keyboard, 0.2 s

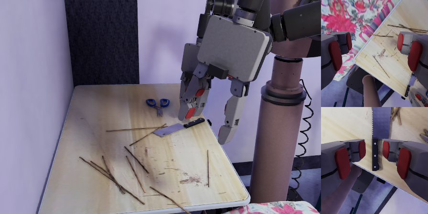R 118 594 1270, -14 98 -12, -60 1 80, 43. L 106 406 777, -28 96 -5, -71 -17 68, 105. Camera 659, 0 41 91, 100 0 0

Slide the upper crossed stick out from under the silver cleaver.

R> d2 f2 s1 x2
